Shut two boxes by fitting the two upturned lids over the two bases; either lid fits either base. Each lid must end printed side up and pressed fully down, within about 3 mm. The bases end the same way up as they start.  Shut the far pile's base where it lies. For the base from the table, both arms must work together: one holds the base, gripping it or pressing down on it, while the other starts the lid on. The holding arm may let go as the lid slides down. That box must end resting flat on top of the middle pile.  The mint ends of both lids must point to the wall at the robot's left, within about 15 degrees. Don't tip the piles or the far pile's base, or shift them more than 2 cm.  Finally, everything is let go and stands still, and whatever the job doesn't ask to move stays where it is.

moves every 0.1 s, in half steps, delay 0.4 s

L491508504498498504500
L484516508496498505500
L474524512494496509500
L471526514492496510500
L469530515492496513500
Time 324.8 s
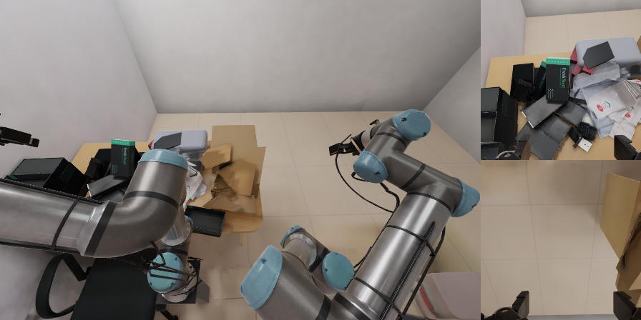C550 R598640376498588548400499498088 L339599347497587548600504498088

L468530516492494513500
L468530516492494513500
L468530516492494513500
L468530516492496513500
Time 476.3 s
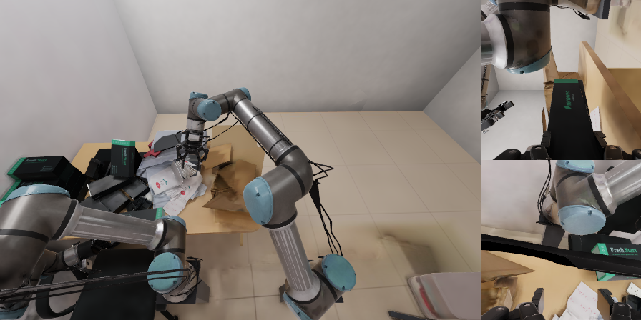C550 R440671379482581445403476496060 L363723325588500547500600500047

L479456511500484500490
L479454511500484500490
L480454513500482500490
L483460511500486500490
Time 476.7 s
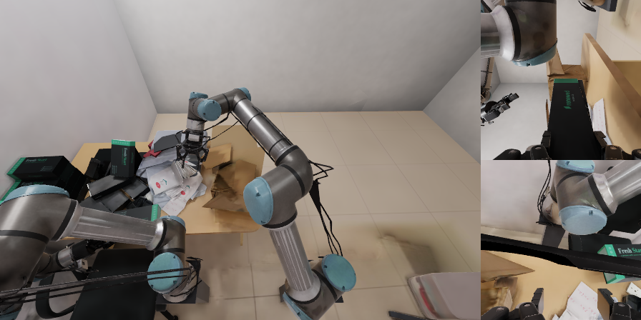C550 R440671379482581445403476496060 L360720326585500552500600500047

L484462515500484500490
L486464519500484500490
L487462523500484500490
L487462528500482500490
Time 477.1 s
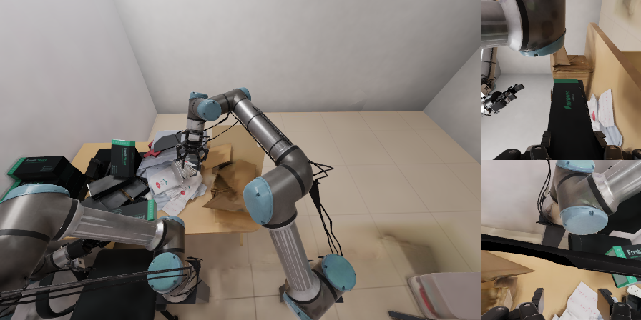C550 R440671379482581445403476496060 L357715327582499557500600500047

L487462528500482500490
L486462530500482500490
L486462530500482500490
L487464528500484500490
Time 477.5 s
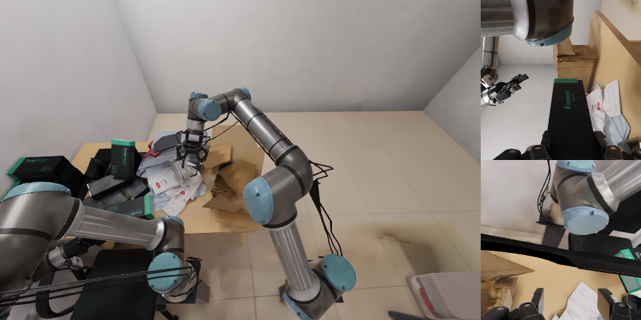C550 R440671379482581445403476496060 L355709329577500563500600500047

L487464528500484500490
L488466529500484500490
L488466532500484500490
L488466532500482500490
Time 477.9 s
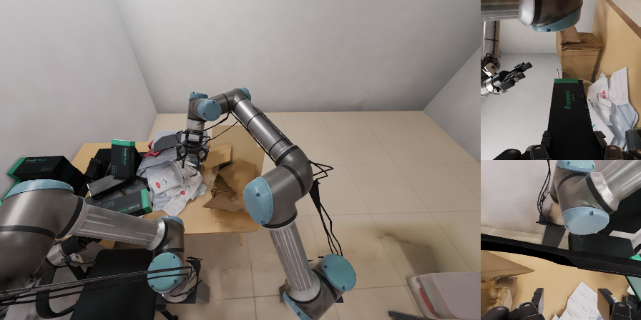C550 R440671379482581445403476496060 L353705333572500569500600500047

L487466535500482500490
L487466535500482500490
L487464535500482500490
L489466534500484500490
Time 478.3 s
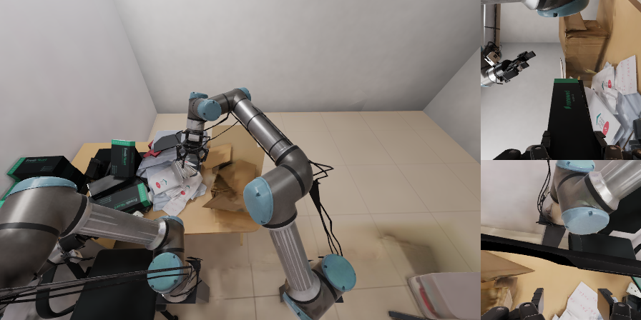C550 R440671379482581445403476496060 L352701337568500574500600500047

L489466534500484500490
L487466535500484500490
L487466535500482500490
L486466533500482500490
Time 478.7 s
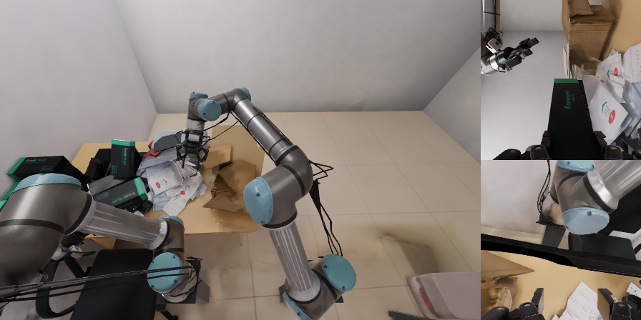C550 R440671379482581445403476496060 L350697341562500579500600500047

L486466533500480500490
L484466534500480500490
L484466534500480500490
L488472529500484500490
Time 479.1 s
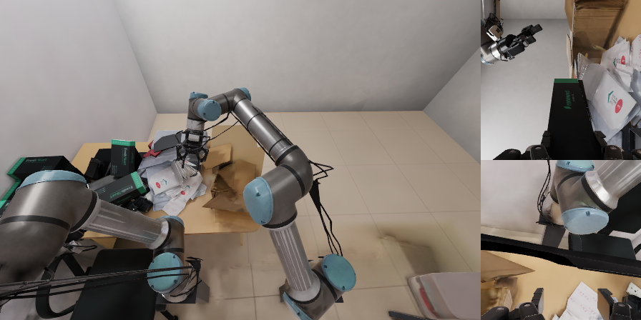C550 R440671379482581445403476496060 L348693345556500583500600500047

L487474528500484500490
L487474528500484500490
L486472530500482500490
L483470533500480500490
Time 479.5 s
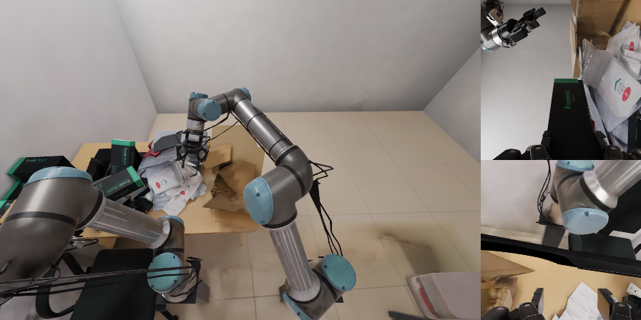C550 R440671379482581445403476496060 L346689349549500587500600500047

L483468533500480500490
L481468534500478500490
L485472529500482500490
L484474527500482500490
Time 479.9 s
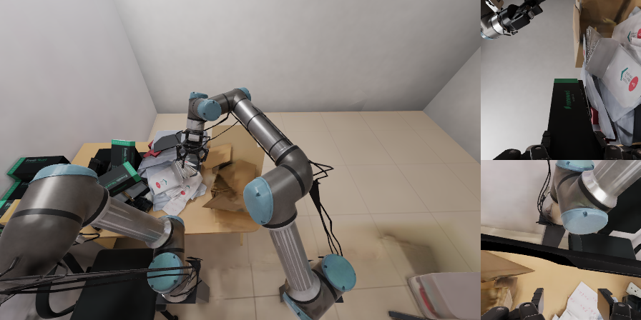C550 R440671379482581445403476496060 L344686352543500590500600500047

L483474528500480500490
L481472529500478500490
L478472531500476500490
L478470531500474500490
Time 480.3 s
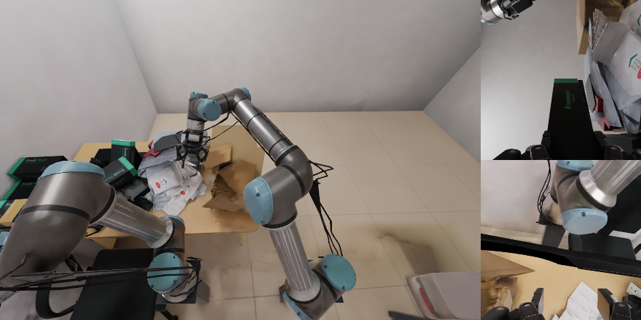C550 R440671379482581445403476496060 L342682356535500594500600500047

L480476528500478500490
L480476528500478500490
L478476529500476500490
L476474530500476500490
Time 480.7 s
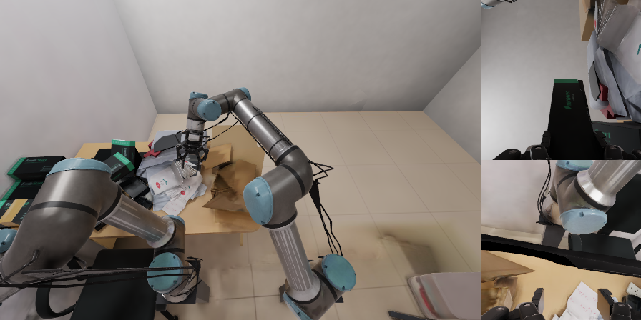C550 R440671379482581445403476496060 L340679360527500596500600500047

L475474531500474500490
L475474528500474500490
L474474529500474500490
L474474529500472500490
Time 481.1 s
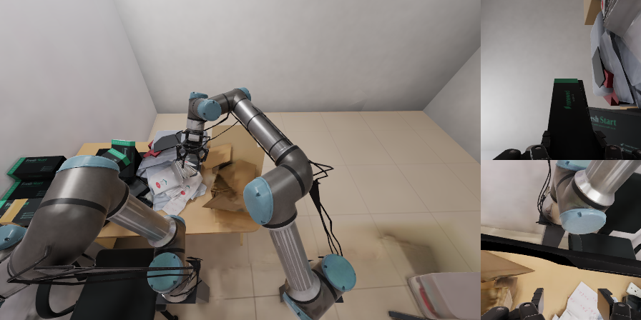C550 R440671379482581444403476496060 L337676363518500598500600500047

L472474530500472500490
L473472532500472500490
L474474529500472500490
L474474529500472500490
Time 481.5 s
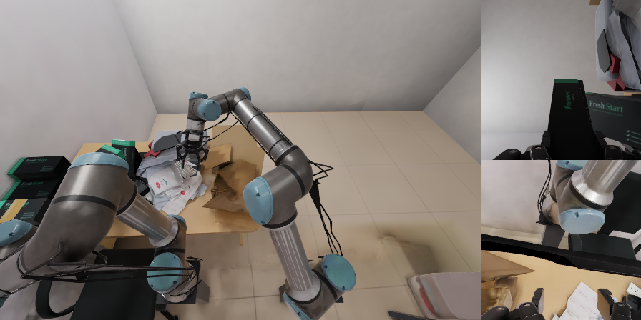C550 R440671379482581444403476496060 L334673367506500600500600500047

L474476529502470499490
L471476529502470499490
L471474529500468500490
L477478523500474500490
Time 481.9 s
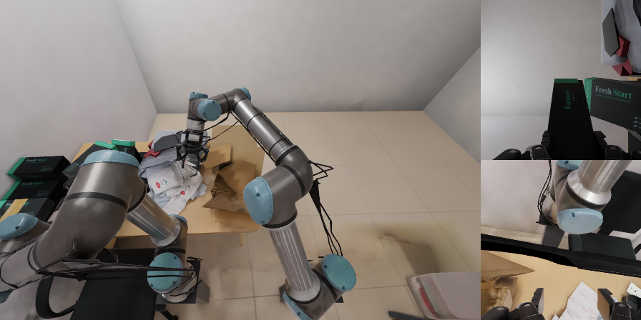C550 R440671379482581444403476496060 L330670370494500600500600500047

L475480524500472500490
L472482523500470500490
L470482524500466500490
L474484522500468500490
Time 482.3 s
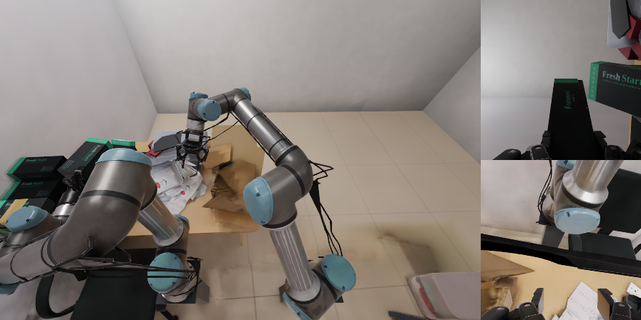C550 R440671379482581444403476496060 L327667374482500598500600500047

L469486523500464500490
L465486520500460500490
L465488520500460500490
L462492518500454500490
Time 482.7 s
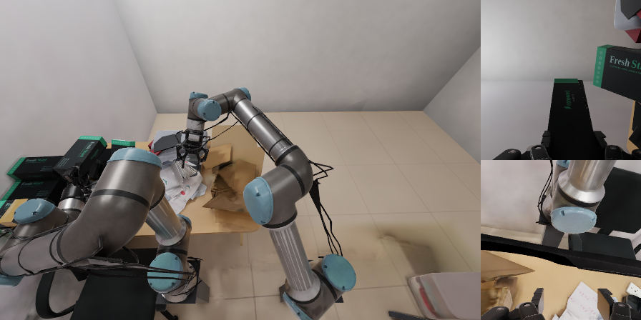C550 R440671379482581444403476496060 L324664376471500596500600500047

L459494515500450500490
L466498510500456500490
L464502507500452500490
L461504506500448500490
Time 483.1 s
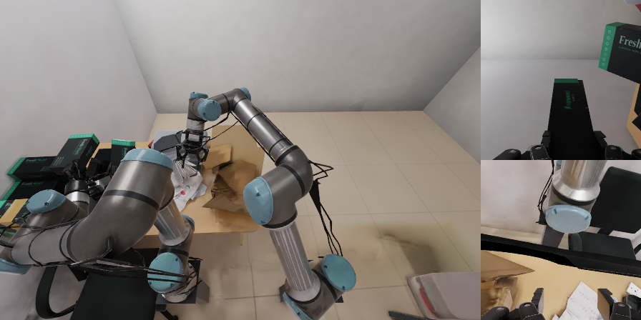C550 R440671379482581444403476496060 L320663379457500590500600500047

L469504504500458500490
L464506504500454500490
L462506504500450500490
L466504503500458500490
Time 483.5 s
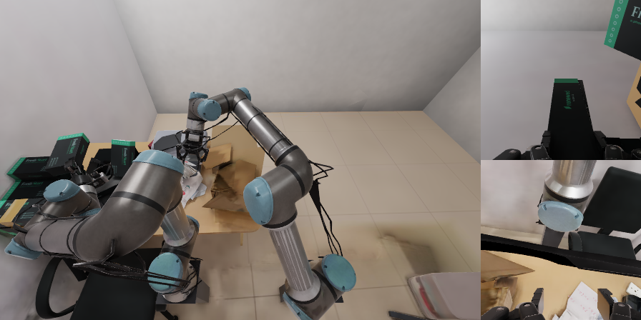C550 R440671379482581444403476496060 L314662381438500579500600500047

L464504504500454500490
L462506504500450500490
L468506502500458500490
L465508501500456500490
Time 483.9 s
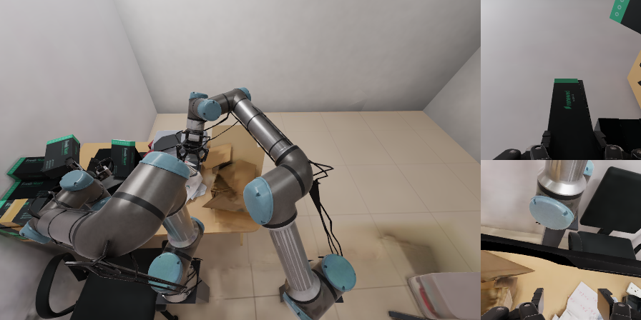C550 R440671379482581444403476496060 L310663382424500565500600500047

L464510500500454500490
L466508499500458500490
L463510498500456500490
L462512496500456500490
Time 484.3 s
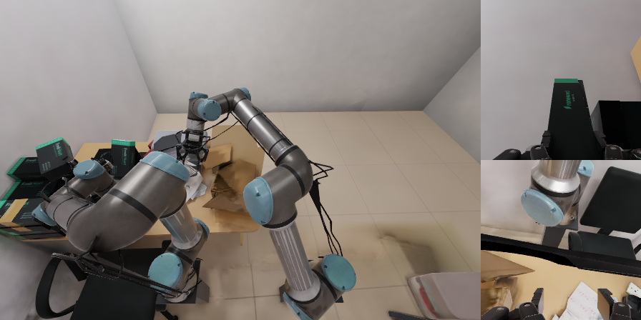C550 R440671379482581444403476496060 L306664382413501549501600500047

L461514495500456500490
L460516493501456502490
L460518490501456502490
L460520490501458502490
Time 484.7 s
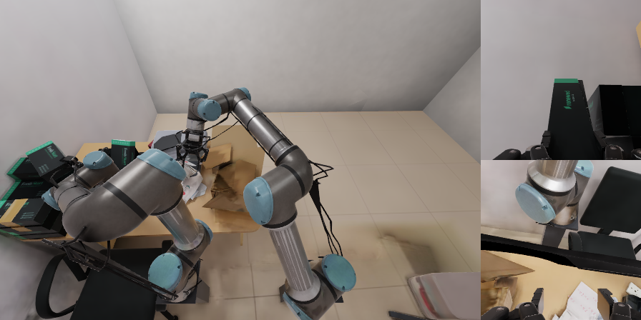C550 R440671379482581444403476496060 L301665382405501532501600500047

L467516493500466500490
L467518490500466500490
L466518489500468500490
L465520487500466500490
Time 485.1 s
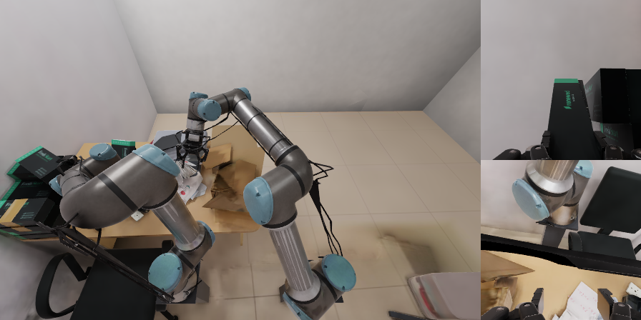C550 R440671379482581444403476496060 L296667381401501514501600500047

L465520487500468500490
L466520489500468500490
L469520489500472500490
L472518490500474500490
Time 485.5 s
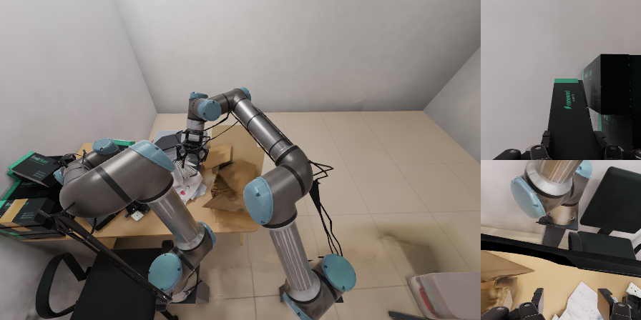C550 R440671379482581444403476496060 L292669379400500499500600500047

L473516491500476500490
L476514492500478500490
L478514493500480500490
L482512495500484500490
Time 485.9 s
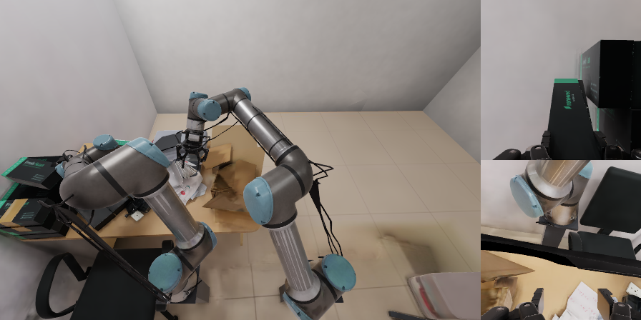C550 R440671379482581444403476496060 L288671378401500486500600500047

L485510495500484500490
L485510495500486500490
L485508495500488500490
L488508496500488500490
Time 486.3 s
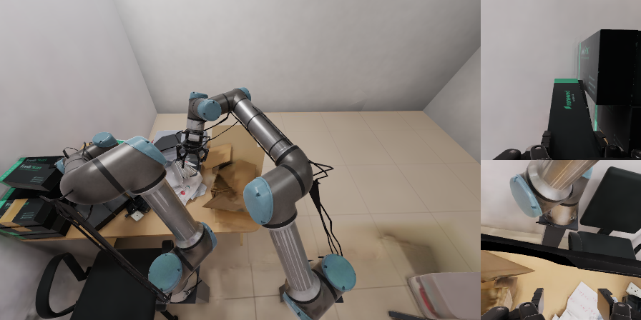C550 R440671379482581444403476496060 L285673377403500477500600500047

L488508496500490500490
L489508498500490500490
L489506498500490500490
L491506497500492500490
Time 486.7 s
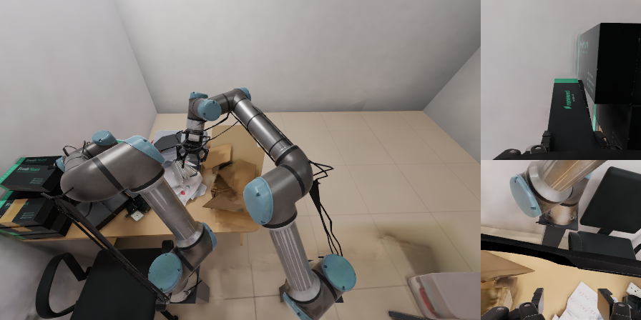C550 R440671379482581444403476496060 L283674376404500471500600500047

L492506498500492500490
L492506498500494500490
L492506498500494500490
L492504498500494500490
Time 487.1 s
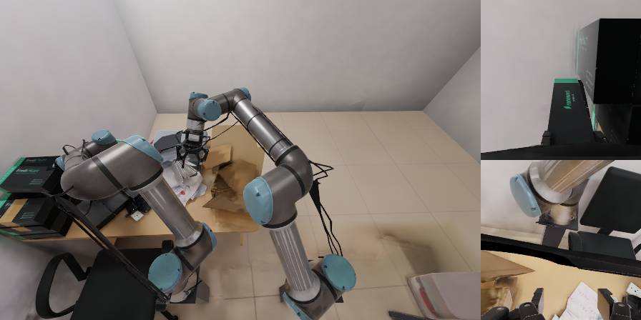C550 R440671379482581444403476496060 L282675376406500467500600500047

L493504497500494500490
L493504497500494500490
L493504497500494500490
L492504498500494500490
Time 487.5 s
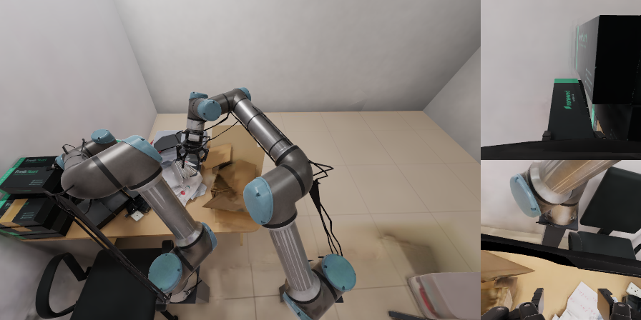C550 R440671379482581444403476496060 L281676375407500464500600500047

L492504498500494500490
L493504500
L494504499
L497504499
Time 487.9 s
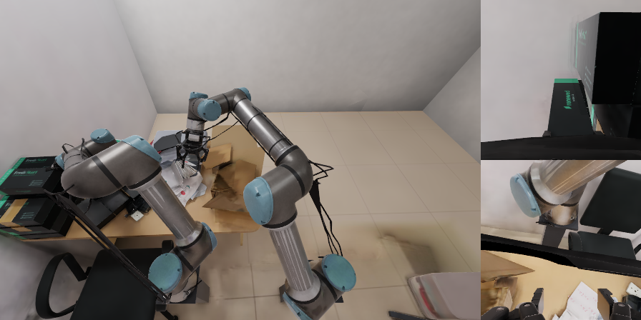C550 R440671379482581444403476496060 L280676375408500462500600500047

hold
hold
hold
hold
